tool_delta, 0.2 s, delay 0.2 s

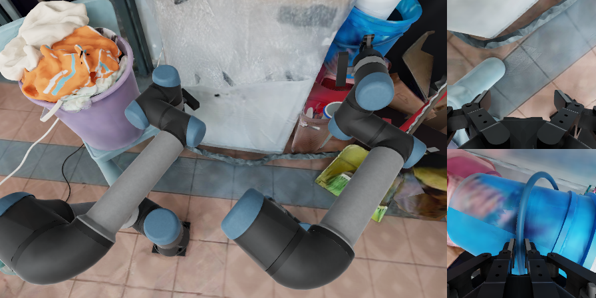R 446 482 656, 31 25 91, -23 -91 33, 11. L -159 784 536, -1 100 -1, 68 0 -73, 85. Camera 1089, 2 86 51, 100 -2 0

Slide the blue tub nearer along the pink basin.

R502500499500499500489 L500500500
